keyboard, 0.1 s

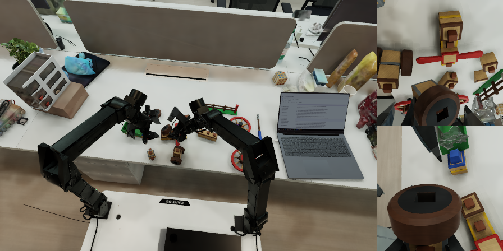R -59 775 430, -79 61 -2, 24 33 91, 31. L -114 742 432, 51 85 10, -2 -11 99, 61. Camera 888, 2 85 52, 100 -2 0

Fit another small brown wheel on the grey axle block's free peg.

R> d7 r3 s4 k6 e4 l2 x31 L> a1 f3 w17 k1 q2 j1 z13
